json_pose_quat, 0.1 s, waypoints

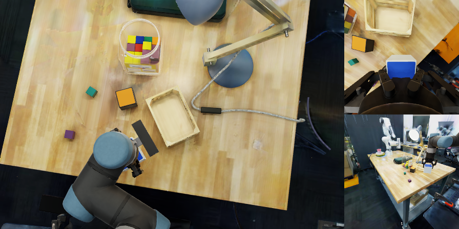R 424 -54 116, 0 -1 -100, -80 -59 0, 68. Camera 403 -175 1140, 14 1 -99, 11 -99 0
{"arm": {"position": [0.424, -0.054, 0.116], "rotation": [0.002, 0.893, -0.450, 0.002], "gripper": 0.068}}

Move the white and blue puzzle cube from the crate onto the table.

{"arm": {"position": [0.419, -0.050, 0.074], "rotation": [0.003, 0.893, -0.451, -0.001], "gripper": 0.028}}
